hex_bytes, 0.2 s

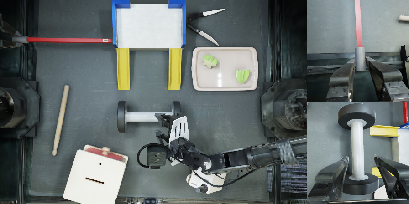R 24 749 -45, -58 71 40, 0 -48 87, 50. L -417 790 220, 64 77 -1, 2 -3 -100, 19. Camera 854, 1 100 3, 100 -1 0

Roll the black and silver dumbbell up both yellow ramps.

8008008008008008002CF8287ED820800800800FFF
